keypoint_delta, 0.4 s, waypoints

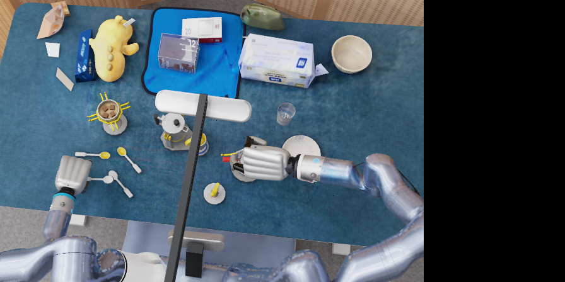R 110 1233 391, -3 93 37, -99 0 -10, 99, tips -21 70 138, -27 161 137, -27 82 75, -44 82 67, -61 88 57. L -359 1465 387, 46 89 2, 12 -9 99, 12, tips 28 97 107, 58 116 132, 54 83 87, 90 89 99, 80 91 59. Camera 1505, 0 95 32, 100 0 0

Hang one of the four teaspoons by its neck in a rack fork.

R500500500505500501495500500t500500500i500500500 L447518544566443514577441538t500500500m500500500
